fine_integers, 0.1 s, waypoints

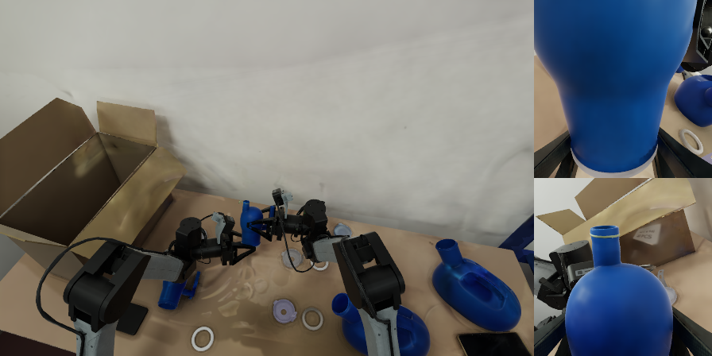R 444 -10 169, 11 99 3, 86 -8 -50, 66. L 405 6 100, 24 -95 -19, -85 -30 44, 56. Camera -42 -52 864, 69 0 -73, 0 -100 0
44446,-991,16860,-14427,-7265,-9120,6609,40529,605,10049,16927,-7800,9646,5626

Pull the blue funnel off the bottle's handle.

44461,-988,16854,-14494,-7222,-9243,2572,40481,552,10023,16975,-7740,9712,1532
